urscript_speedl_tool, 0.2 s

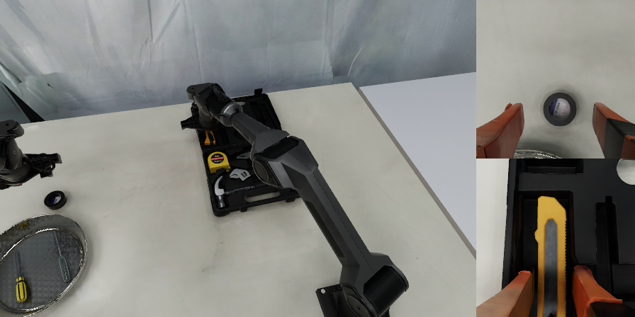R -81 687 664, -11 90 41, 96 -1 26, 32. L -473 596 414, -18 90 39, 92 1 40, 61. Camera 717, 1 78 62, 100 -2 0

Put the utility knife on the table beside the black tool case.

speedl(in_tool([-0.003, 0.001, -0.001, 0.00, 0.00, 0.00]), a=5) # right
rq_move(173) # right
speedl(in_tool([0.000, 0.000, 0.000, 0.00, 0.00, 0.00]), a=5) # left
rq_move(98) # left
